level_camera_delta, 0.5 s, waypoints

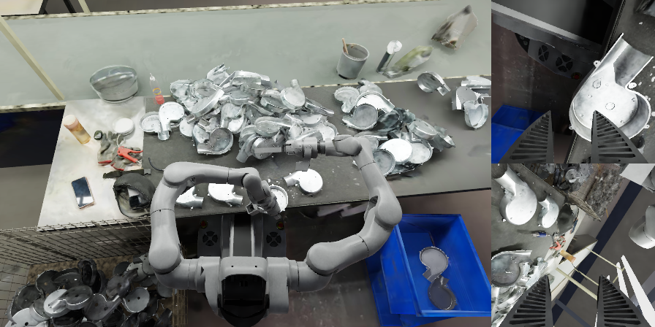R 87 1057 626, -96 27 10, -29 -82 -49, 78. L 177 1337 454, 31 94 11, -34 0 94, 63. Camera 1402, 2 88 47, 100 -2 0

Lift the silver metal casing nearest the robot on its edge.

R500500500500500500502 L511534502500501500467
